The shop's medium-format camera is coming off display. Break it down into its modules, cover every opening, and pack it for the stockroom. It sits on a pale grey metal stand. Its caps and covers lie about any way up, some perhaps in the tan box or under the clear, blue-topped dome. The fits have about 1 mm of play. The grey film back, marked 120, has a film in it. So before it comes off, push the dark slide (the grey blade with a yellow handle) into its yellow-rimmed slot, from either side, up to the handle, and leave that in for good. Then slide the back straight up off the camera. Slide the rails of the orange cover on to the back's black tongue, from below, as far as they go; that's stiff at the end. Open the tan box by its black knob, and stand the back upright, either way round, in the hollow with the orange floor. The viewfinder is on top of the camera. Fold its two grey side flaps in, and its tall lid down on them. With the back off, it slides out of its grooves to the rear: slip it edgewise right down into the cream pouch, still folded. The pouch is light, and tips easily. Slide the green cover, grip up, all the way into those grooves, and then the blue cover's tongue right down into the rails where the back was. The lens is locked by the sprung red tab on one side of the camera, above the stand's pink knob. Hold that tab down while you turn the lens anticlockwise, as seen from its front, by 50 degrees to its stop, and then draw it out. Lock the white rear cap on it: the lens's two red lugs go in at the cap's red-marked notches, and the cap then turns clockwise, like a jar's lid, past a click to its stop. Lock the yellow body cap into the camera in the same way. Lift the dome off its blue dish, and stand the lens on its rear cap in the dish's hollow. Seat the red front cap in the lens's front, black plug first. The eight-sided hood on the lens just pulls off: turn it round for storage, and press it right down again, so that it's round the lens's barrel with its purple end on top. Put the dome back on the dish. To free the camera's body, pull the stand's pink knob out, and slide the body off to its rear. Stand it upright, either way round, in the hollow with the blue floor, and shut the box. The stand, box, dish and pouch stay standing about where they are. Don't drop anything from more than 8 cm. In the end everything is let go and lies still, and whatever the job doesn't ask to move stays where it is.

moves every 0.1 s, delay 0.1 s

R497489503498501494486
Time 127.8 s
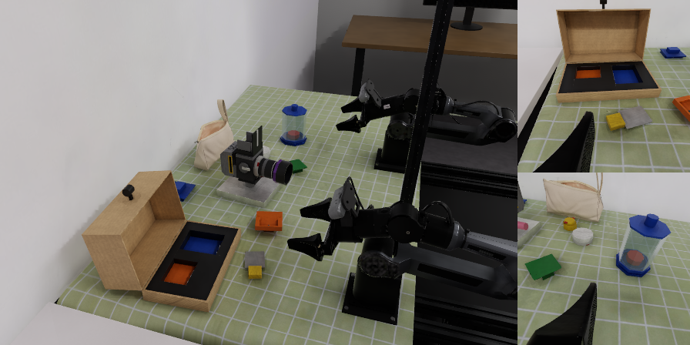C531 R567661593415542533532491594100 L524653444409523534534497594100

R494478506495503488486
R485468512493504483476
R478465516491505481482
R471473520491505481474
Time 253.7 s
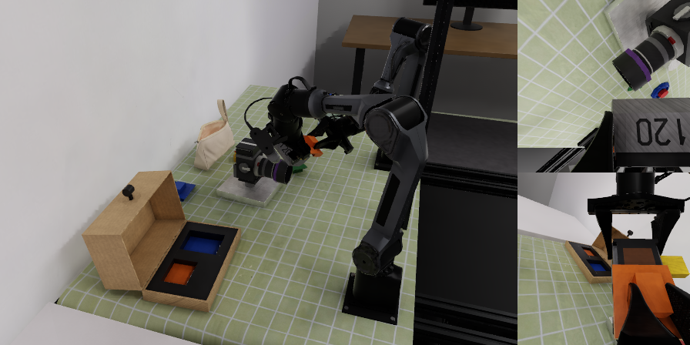C531 R532643520420505440444461573026 L517641506498584555445453569068

R500498502
R500498501
R500498501
R500498501
R500498501
R500498501
R500498501
R500498501
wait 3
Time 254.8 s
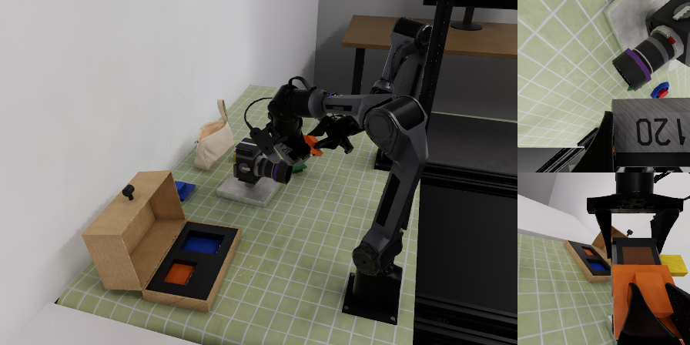C531 R532643521420505441444461573026 L517641507498584555445453569068

hold
R499497497
R497496495
R497496495
R496496494
R495496493
R495497494
R496499495
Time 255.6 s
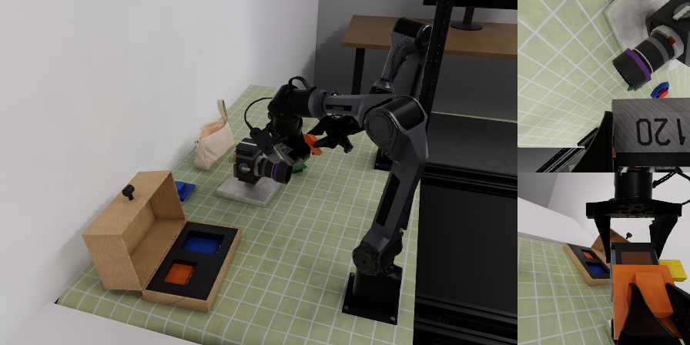C531 R532641520420503440444461573026 L517641507498584555445453569068

R497502496
R498503497
R498503497
R498503497
R498503497
R498503497
R498503497
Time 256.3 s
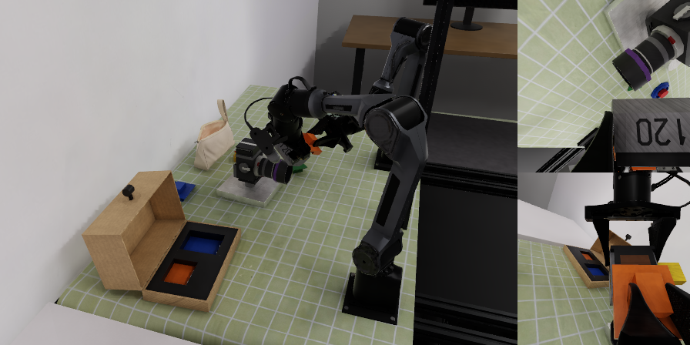C531 R531641520420502440444461573026 L517641507498584555445453569068

R498503498
R498503498
R499502499
R499502499
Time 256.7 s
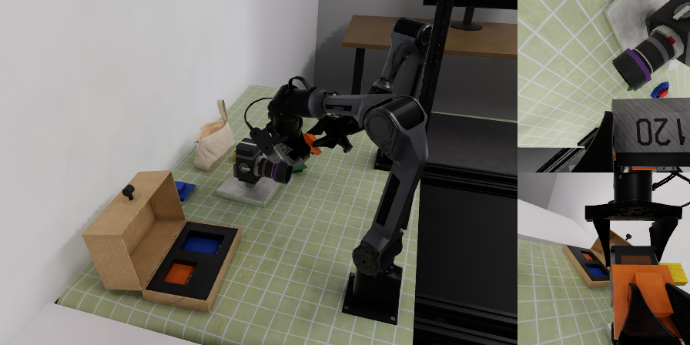C531 R531641519420503440444461573026 L517641507498584555445453569068

R499502499
R499502499
R499502500
R499502500
R499502500
R500502499
R500502499
R500502499
R499502500
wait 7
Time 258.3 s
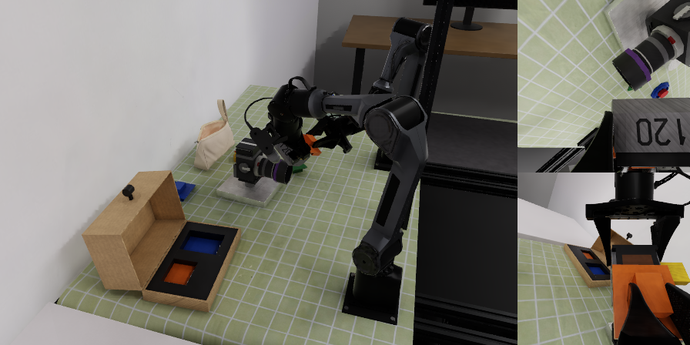C531 R531641519420503440444461573026 L517641507498584555445453569068

R499500499
R498499498500500501490
R497498497
R497497496
R497496496
R497497496
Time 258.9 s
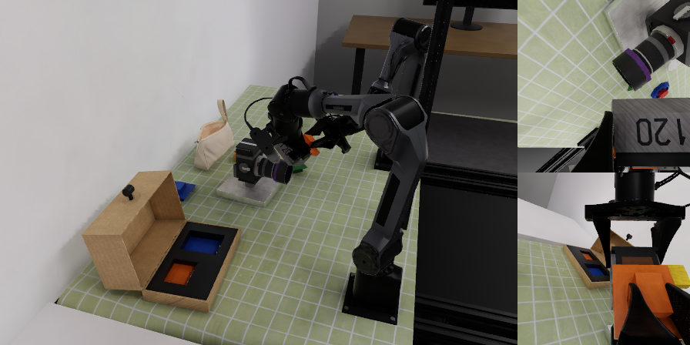C531 R530641518420503440444461573026 L517641507498584555445453569068

R498497496
R498497496
R497497496
R497496495
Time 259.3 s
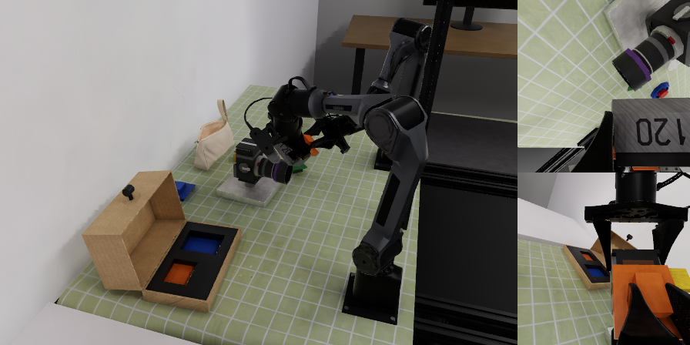C531 R529640517420503440444460573026 L517641507498584555445453569068

R498496496
R500500500
hold
hold
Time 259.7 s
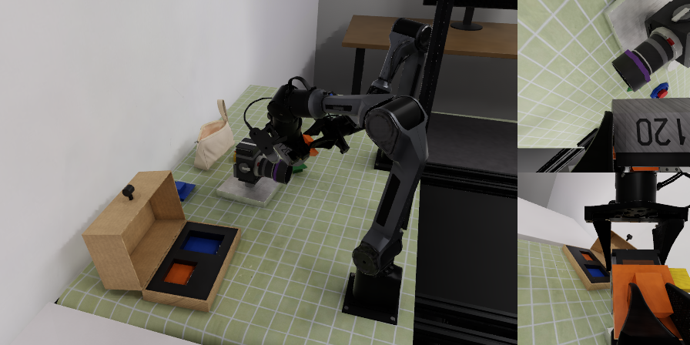C531 R529640517420504441444460573026 L517641506497584555445453569068

hold
hold
R499498497
R498496495
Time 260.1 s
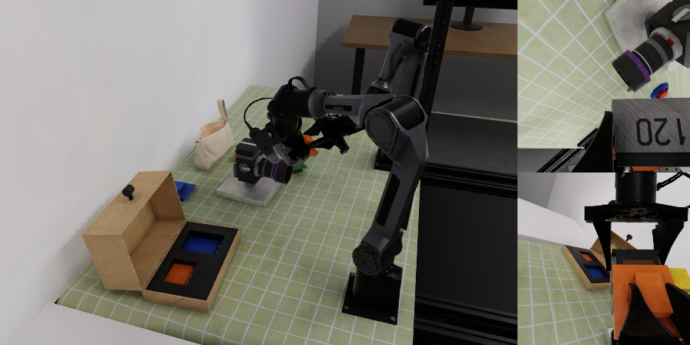C531 R529640517420503441444460573026 L517641506497584555445453569068

R496495494
R495494492
R494492490
R494491489 L502499502
R494490489 L503499502
R493488488 L504499503
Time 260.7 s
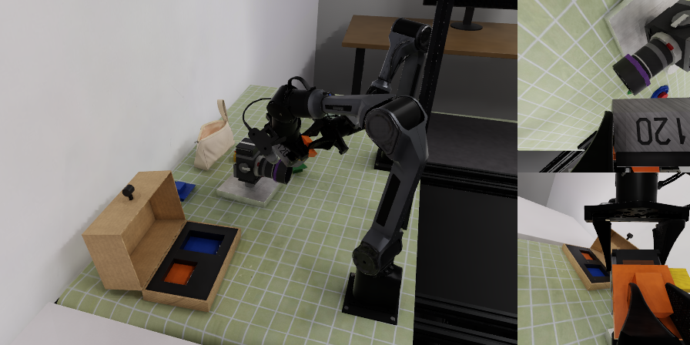C531 R528641516419505441444460573026 L516641505496584554445453569068

R493488488 L505498504
R493487487 L506498505
R493486487 L507498506501502498490
R493485486498499502490 L509498506502502497490
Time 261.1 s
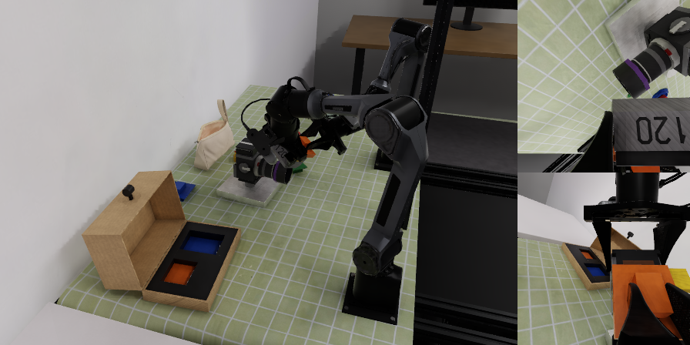C531 R526640514419506442444460573026 L515641505495585553445453569068

R495488489 L506498505502501498490
R496495493
R496495493
R496494492 L502499501
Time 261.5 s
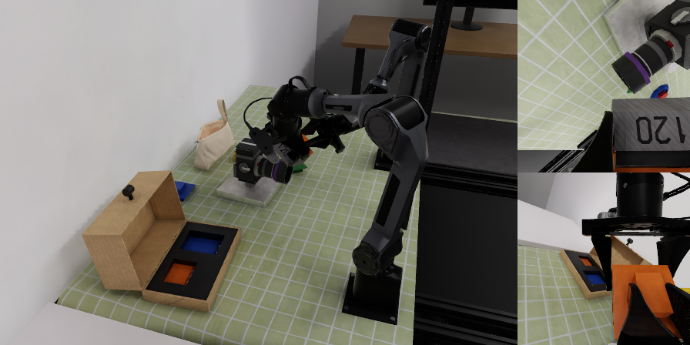C531 R524637511419504441445460573026 L517641506496584554445453569068

R496493493 L503499501
R498493494 L504499502
R498493494 L504499502
R499493494 L505499502
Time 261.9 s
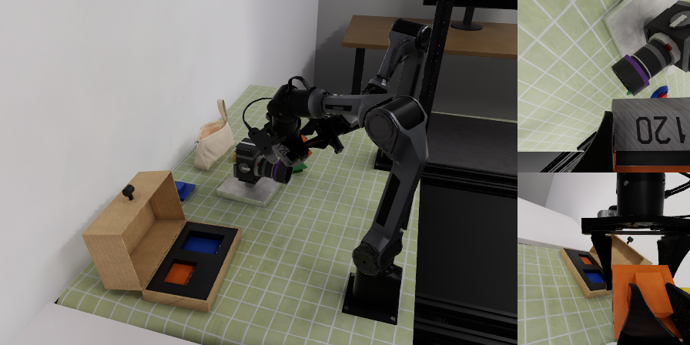C531 R524637511419505442445460573026 L516641506495584554445453569068

R499493494 L505499502
R499493494 L505499503
R499493494 L505499503
R499493494 L505499502
R499496497 L505499503
R500498499500500500490 L505499503
R500498498500500500514 L505499502
R500498498500500500512 L505499503
R500498498500500500510 L505499503
hold
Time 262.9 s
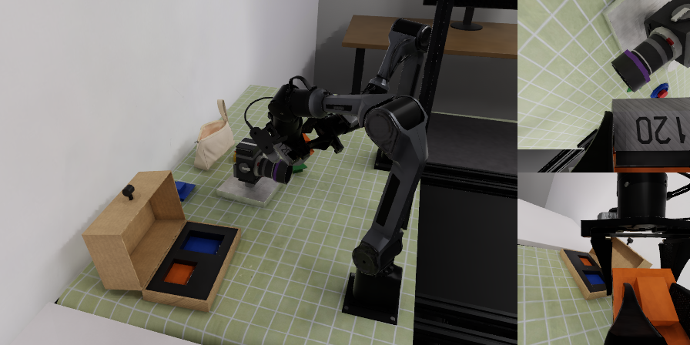C531 R524637510419505441445460573037 L518641507497584555445453569068

L498500497
L498500497
R510500508 L498500497
R520500516 L498500497
R522490524499501501500 L498500497
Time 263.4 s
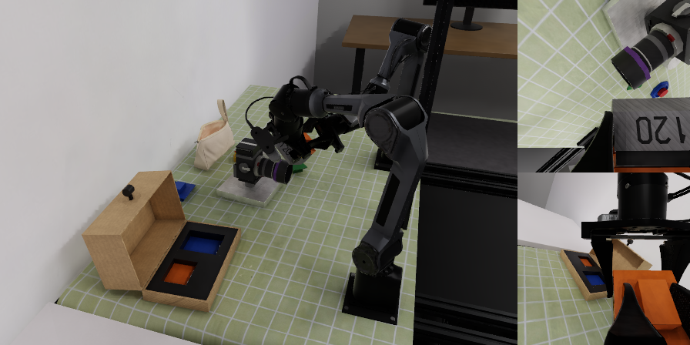C531 R525636511419504441445460573037 L518641507498584555445453569068

R518480528497503502500 L498500497
R501477531499507500500 L498500498
R487481536501511497500 L498500498
R478486538503513494500
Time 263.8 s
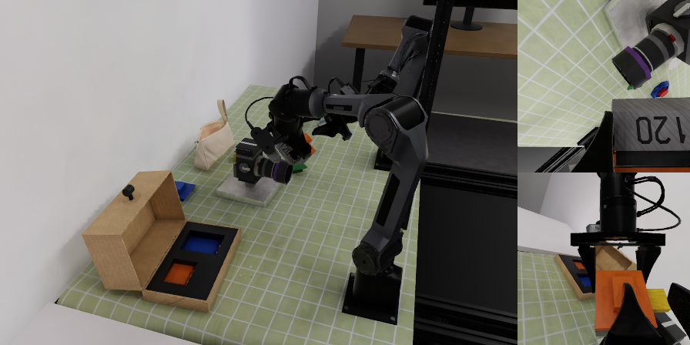C531 R529630519417501445449461576037 L518641507498584555445453569068

R484491526502509496500
R485493527503509495500
R483494533504511493500
R481493538504512492500
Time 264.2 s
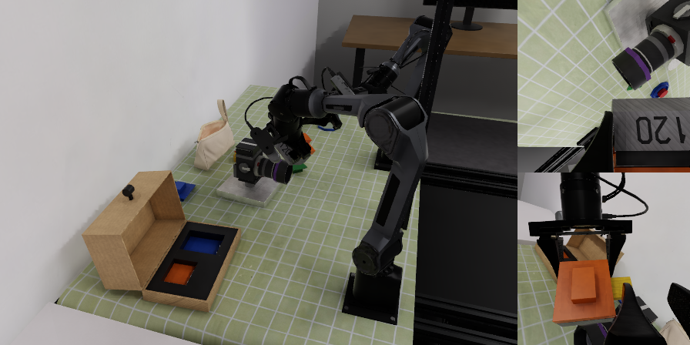C531 R524627528412507453454461580037 L518641507498584555444454569068

R484495541504513491500 L489503496499502504490
R487497543504513490500 L478506492499503509490
R490497540504512490500 L473507491499503511490
R493498542504512490500 L465510488498503514490
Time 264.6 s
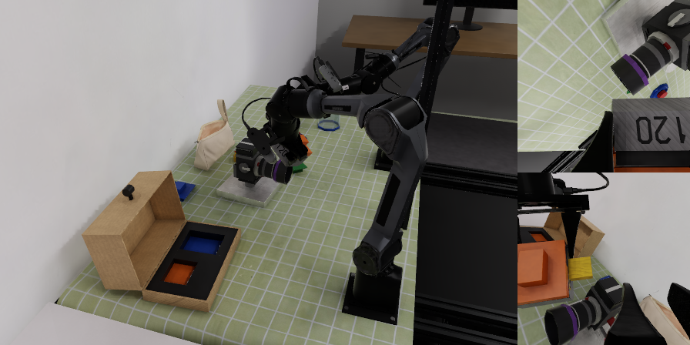C531 R518626543407519469463462585037 L515641505496583555447451570068

R497498543504513489500 L460512486497504517490
R499498541503512490500 L460512485497504517490
R503499541503512489500 L459512482496505518490
R505499543502513489500 L459512479495505518490
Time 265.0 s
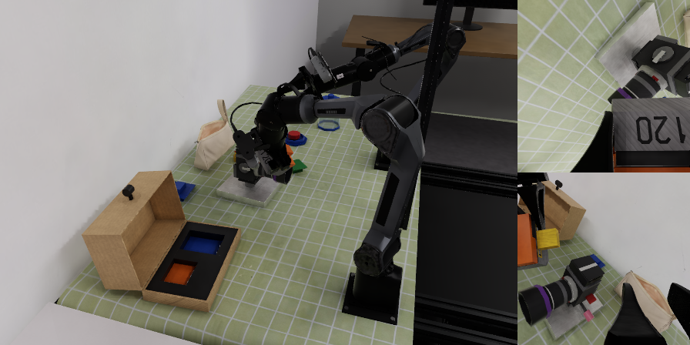C531 R517626556407531482470462588037 L504644501485583554458445573068

R507499540502512489500 L461511480495505518490
R511499540501512489500 L462511478494505518490
R514499541501513488500 L461511476493505518490
R515499538501512489500 L464510476492505516490
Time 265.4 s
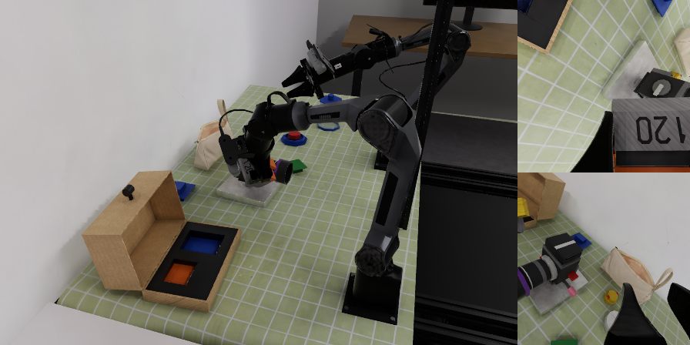C531 R519626569410543495477463590037 L494647494474582551472443577068

R519500537500513488500 L464510473491505516490
R522500537500513488500 L464509471490505517490
R522500535499513489500 L467509472491505516490
R525500533499513489500 L467509471490505516490
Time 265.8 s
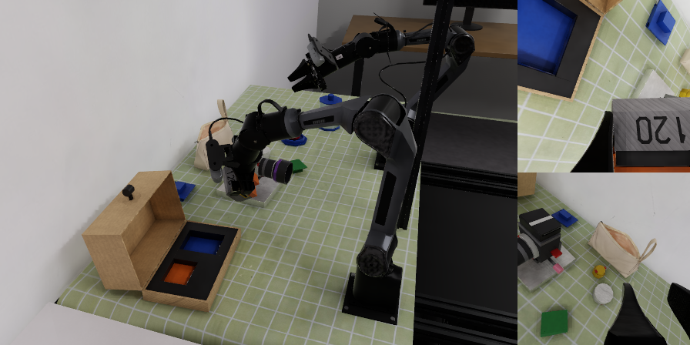C531 R525626581416555507485465592037 L484650486464581546485446583068

R528501532499513488500 L468509469489506515490
R528501530498512489500 L470508470489505514490
R531503527498512488500 L471507467488506514490
R533504525497512487500 L471508465487506515490
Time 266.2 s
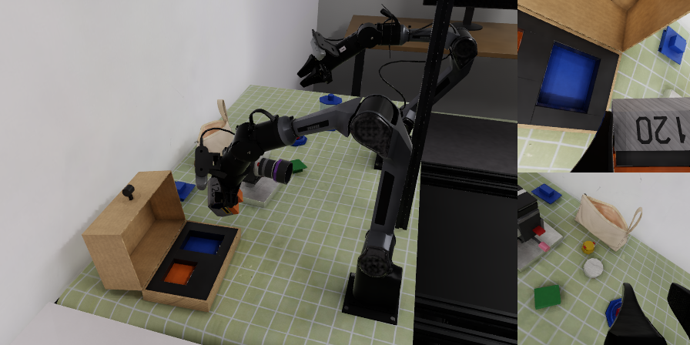C531 R534627591426565517493468594037 L476653477455580541497453588068

R531505520497511488500 L473507468487506514490
R521503513498507493500 L474507466486506513490
R512501506499504497500 L474507464485506513490
R506499504 L477506466486505512490
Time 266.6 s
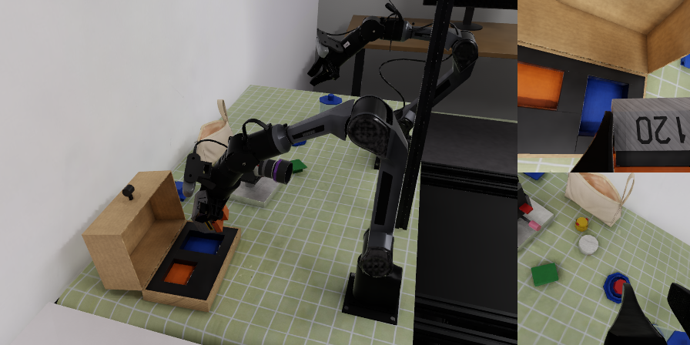C531 R542629596435573521498471596037 L469656467448578534508464593068

R504498503 L478506463485505512490
R503498502 L479505464485506511490
R503498502 L481504465485506510490
R503498502 L486502476489504508490
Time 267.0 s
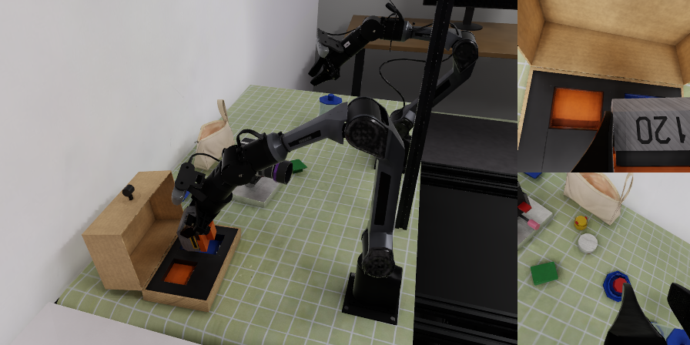C531 R543629597436574521499471596037 L463659456442577527516479596068

R503498502 L488502480491504507490
R503498502 L489502482491503506490
R503498502 L490502482491503506490
R503498502 L490501484493502505490
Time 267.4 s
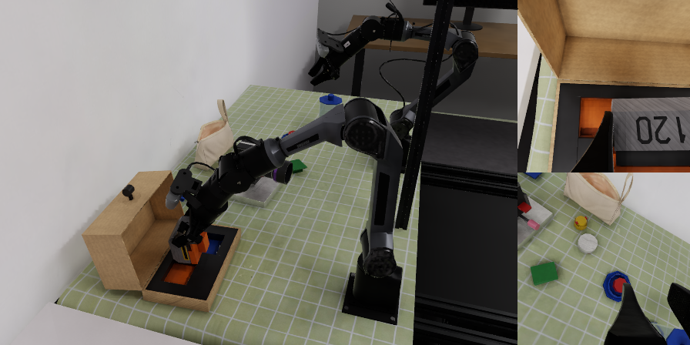C531 R543629597436574521499471596037 L461660449439576522521488597068

R503498501 L491500486493502505490
R502499501 L492500488494502505490
L492500489494502505490
L492500489494502504490
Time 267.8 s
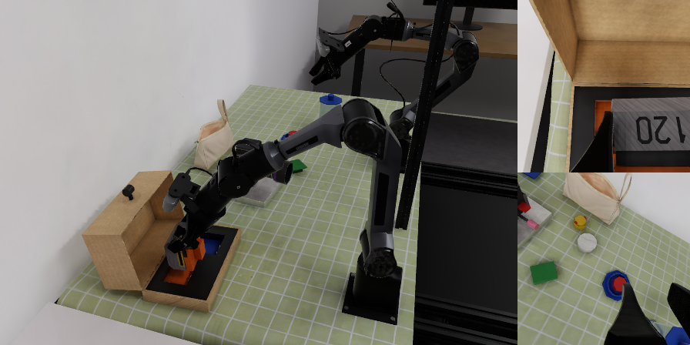C531 R543628597436573522500471596037 L460661446438576520523494597068

L492500489495502504490
L493499492496502504490
L493498494496501504490
L494498497498500503490
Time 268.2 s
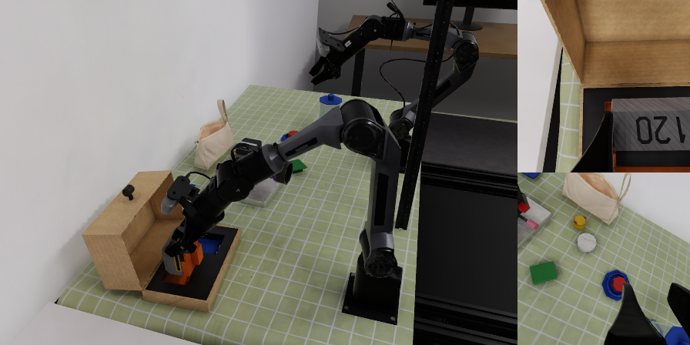C531 R543628597436573522500471596037 L459661443437575518525498597068

L495498498498500503490
L495498498
L495498498
L495499499
L495499499
L495498499
L496498498
L496498498
L496498499
L495498499
L495498499
L495498499
L495498499
L495498499
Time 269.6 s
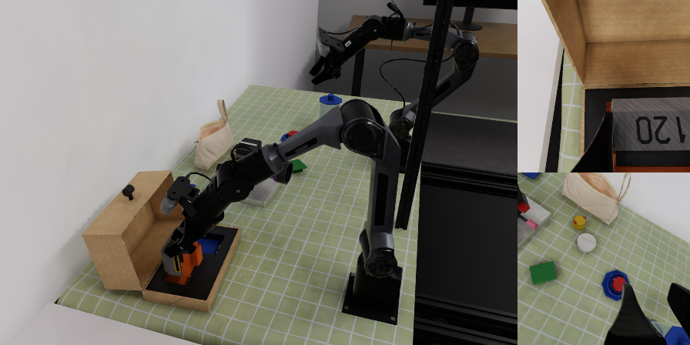C531 R543628597436573522500471596037 L459662443436575518526499597068

L496498498
L498499499
hold
hold
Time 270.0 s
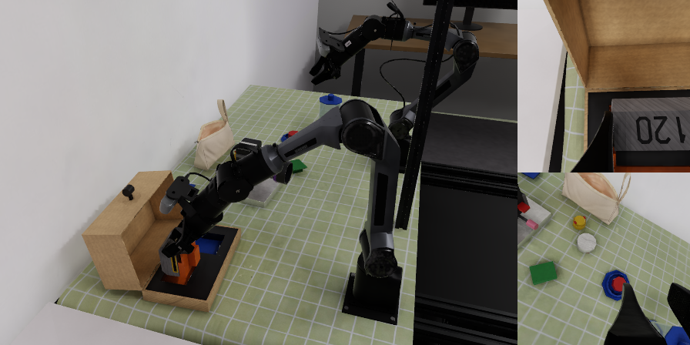C531 R543628597436573522500471596037 L458661442435574517525500597068

hold
L498502500
L497505500
L496507500
L497508500
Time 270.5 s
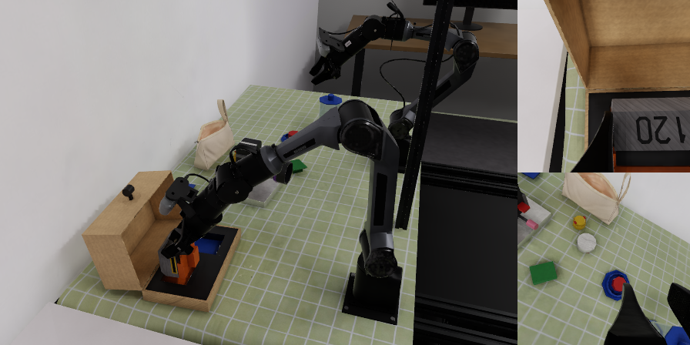C531 R543628597436573522500471596037 L458662442435574517525500597068

L499508500
L500506500
L500503501
hold
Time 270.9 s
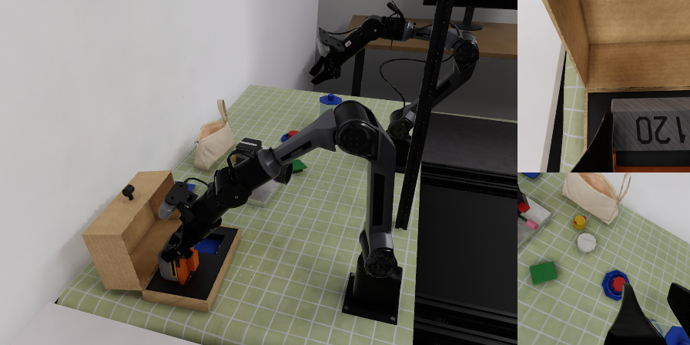C531 R543628597436573522500471596037 L457664442435574517525500597068

hold
hold
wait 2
L499502500501499500490
L499503500
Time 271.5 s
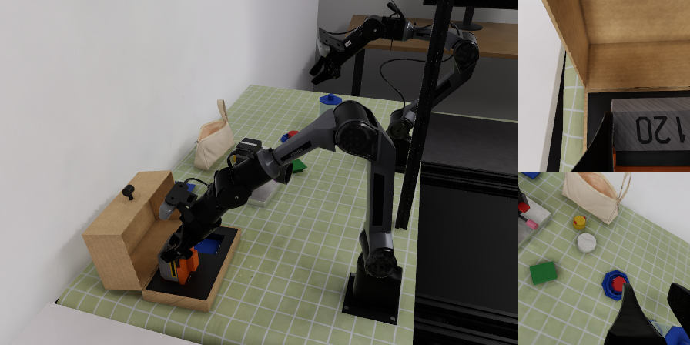C531 R543628597436573522500471596037 L457665442435574517525500597068

L500504500
L500505500
L501506500
L500506500
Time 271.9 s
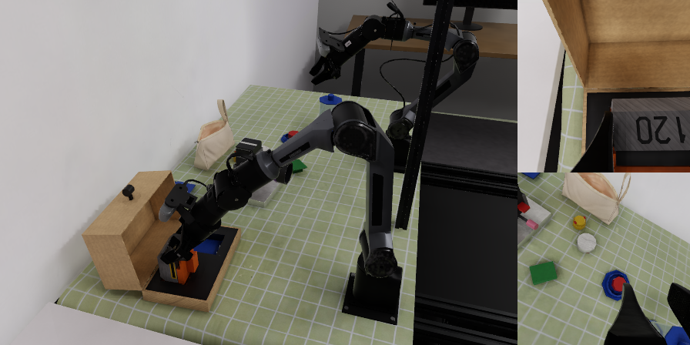C531 R543628597436573522500471596037 L457666442435574517524500597068

L501507500
L502508500
L502506500
L502506500
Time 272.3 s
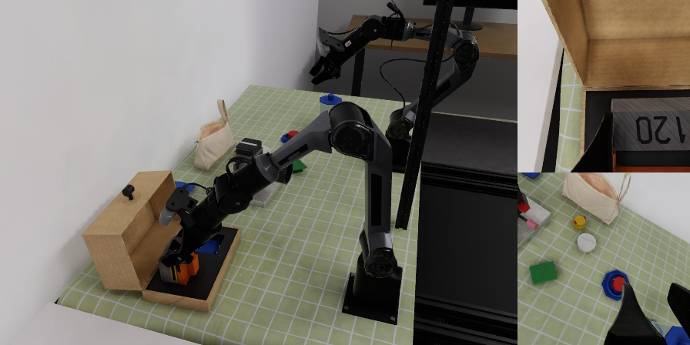C531 R543628597436573522500471596037 L457668442435574517524500597068

L501505499
L501506499
L502507500
L502506500
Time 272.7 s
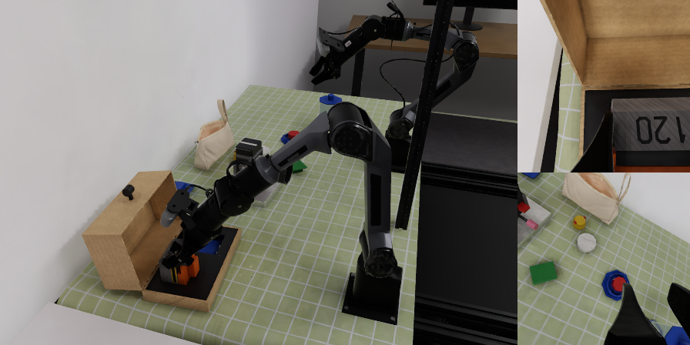C531 R543628597436573522500471596037 L457669442434573517525500597068

L500500500500500500490
hold
hold
hold
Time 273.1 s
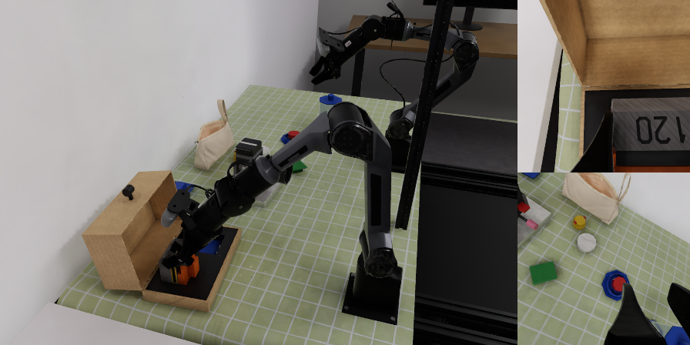C531 R543628597436573522500471596037 L457669442434573517525500597068

R495501497505494497500 L500501500500500500514
R490503494509488494500 L500501500500500500514
R485504492513484491507 L507493499500500500512
R482505490515482490507 L515487498
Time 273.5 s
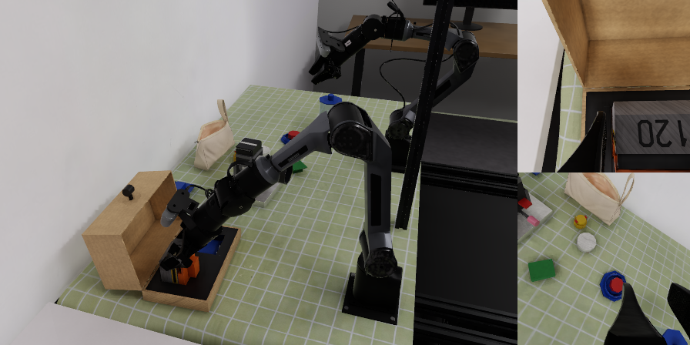C531 R542627596436573522493466594038 L457668442433572517524500597080

R481507490516481489508 L522482501500502499500
R482507489516481490505 L527482504499505497500
R482507488516480490506 L528483507498507496500
R481508488516480490500 L528482510498508496500
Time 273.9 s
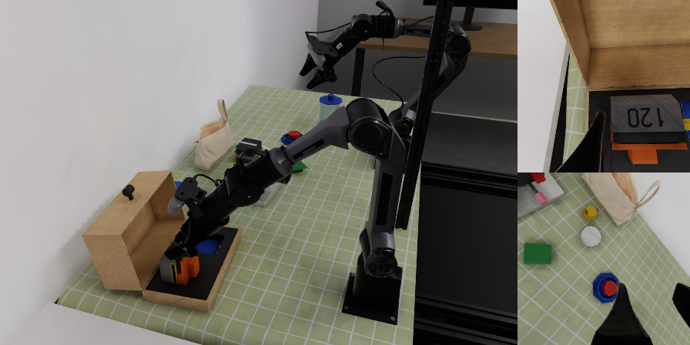C531 R536628594439576522473455585047 L460661442431570517526502597080

R481506487516480491506 L530481514496510497500
R481507486516480491500 L531480517495512498500
R481507485516480491506 L532480518494513498500
R481508484516480492500 L532481517494513498500
